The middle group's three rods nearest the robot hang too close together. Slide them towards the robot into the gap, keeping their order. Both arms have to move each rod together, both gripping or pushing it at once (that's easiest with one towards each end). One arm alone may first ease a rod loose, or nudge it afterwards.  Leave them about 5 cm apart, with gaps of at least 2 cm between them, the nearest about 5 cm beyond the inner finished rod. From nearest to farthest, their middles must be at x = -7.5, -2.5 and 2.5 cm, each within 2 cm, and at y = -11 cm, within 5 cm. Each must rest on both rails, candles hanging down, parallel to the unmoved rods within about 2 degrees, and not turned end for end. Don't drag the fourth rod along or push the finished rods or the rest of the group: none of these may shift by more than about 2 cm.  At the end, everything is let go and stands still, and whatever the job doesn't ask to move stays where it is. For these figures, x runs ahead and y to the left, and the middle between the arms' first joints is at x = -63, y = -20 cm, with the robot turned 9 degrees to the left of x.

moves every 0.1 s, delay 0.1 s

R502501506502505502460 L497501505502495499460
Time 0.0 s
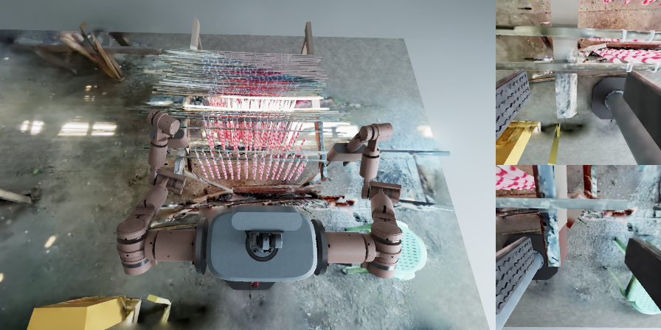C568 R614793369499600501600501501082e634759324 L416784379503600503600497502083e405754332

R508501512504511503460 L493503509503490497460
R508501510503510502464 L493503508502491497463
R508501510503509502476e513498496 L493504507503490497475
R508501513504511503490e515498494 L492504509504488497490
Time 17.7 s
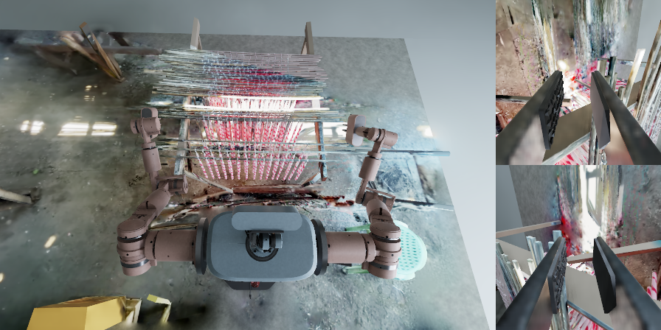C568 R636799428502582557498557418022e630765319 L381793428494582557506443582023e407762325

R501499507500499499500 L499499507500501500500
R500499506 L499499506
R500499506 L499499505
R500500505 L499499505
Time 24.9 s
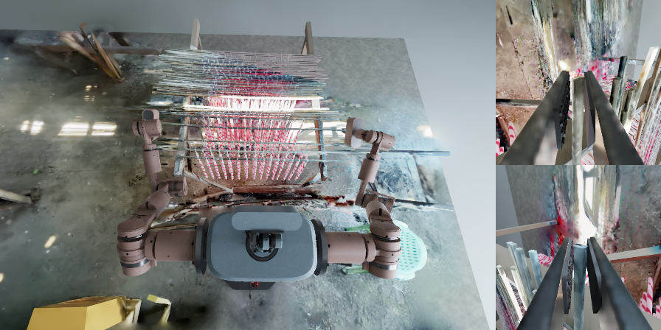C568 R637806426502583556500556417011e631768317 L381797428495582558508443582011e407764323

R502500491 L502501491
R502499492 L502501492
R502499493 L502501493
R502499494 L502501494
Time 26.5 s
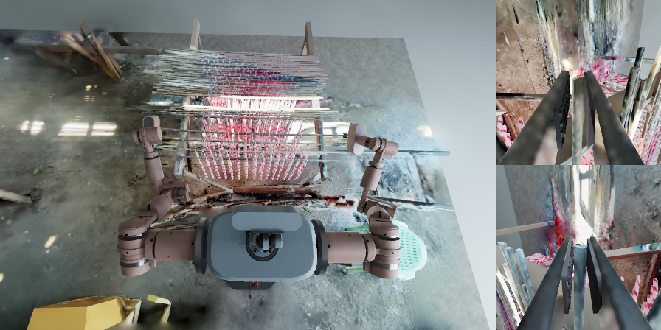C568 R639806418502583556500556417011e633771310 L383798420495581558508443582011e410769318

R500500498 L500501497
R500500498 L501501497
R501500498 L501501498
R501501498 L500502498
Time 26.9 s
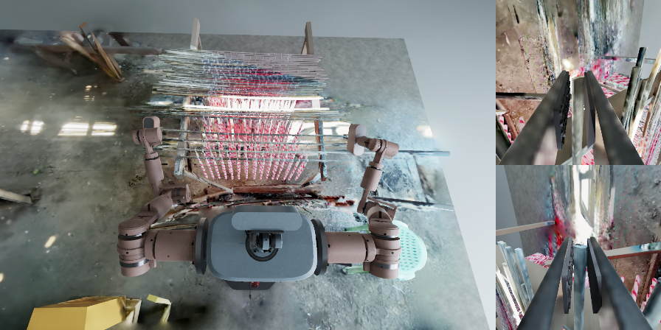C568 R639806417502583556500556417011e634772309 L383798419495581558508443582011e410769317

R500501498 L500502497
R500501498 L500502497
L500502498
hold
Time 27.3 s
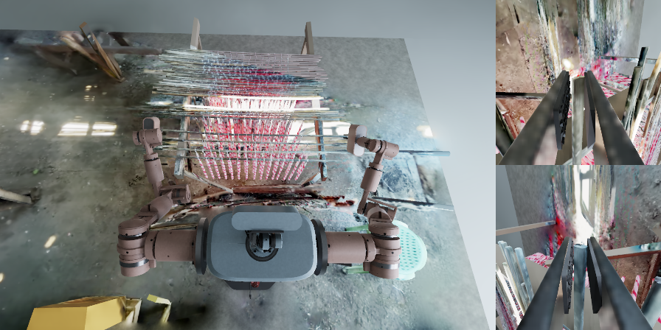C568 R639806417502582557500557418011e634772309 L383798418495581558508443581011e410770316

hold
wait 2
R500500500500500500514 L500500500500500500514
R500500500500500500512 L501500500500500500512
hold
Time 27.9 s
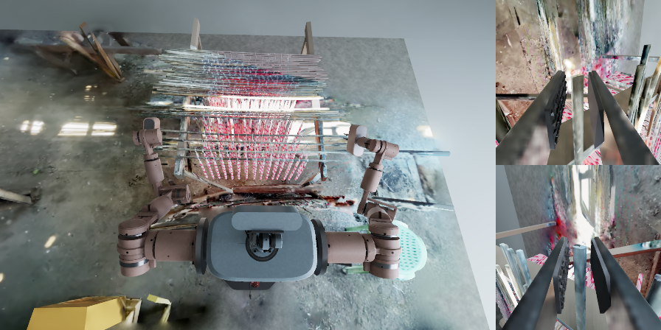C568 R639806417502582557497557418021e634772309 L383799418495582558510443582021e410770316

hold
hold
hold
R500495497 L500495497
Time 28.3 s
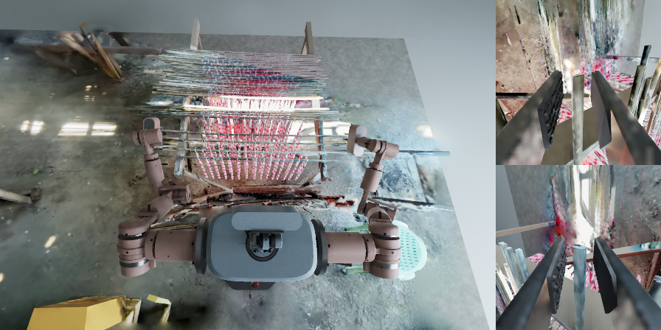C568 R639806417502582557499557418023e634772309 L383799418495582558509443582023e410770316

R500489494 L500490494
R501491496 L500493496
R500492499 L500493499
R499489500 L501490500
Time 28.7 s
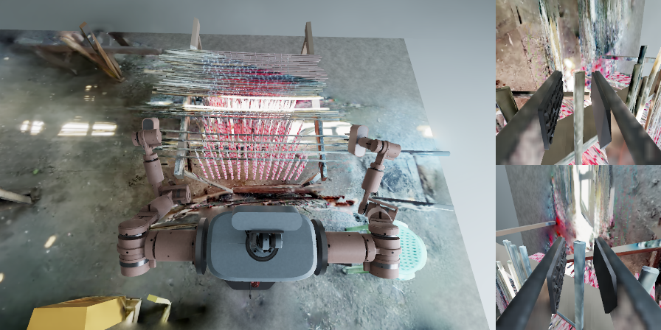C568 R639803415502583556499556417023e635772309 L383796416495582557509443582023e410770317

R498489503 L501489502
R498491505 L501491503
R497495507 L501493505
R496497509 L501495508
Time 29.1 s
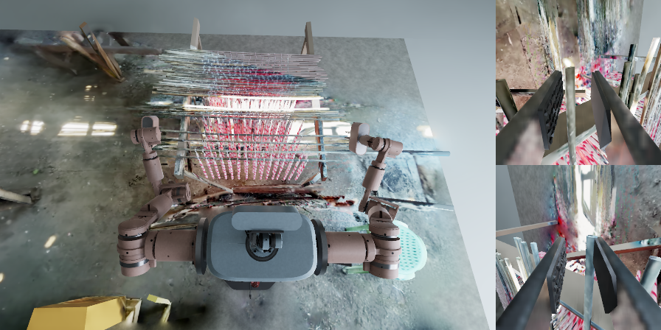C568 R639799416502582557499557418023e635770311 L384793417495582557509443582023e410768319

R495498511 L501498510
R493499513500499500500 L502499512501499499500
R493500513 L502499513
R494500514 L502500513
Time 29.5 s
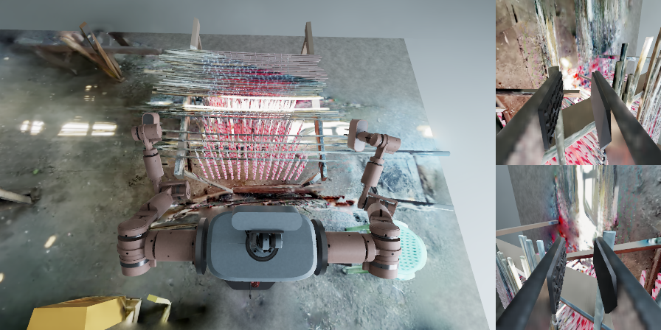C568 R637799421502582557499557418023e633768315 L384792421495582558508443582023e410766321

R493500514 L502500512
R493500513 L502500512
R493500513501499500500 L502500513
R495500510 L502499510
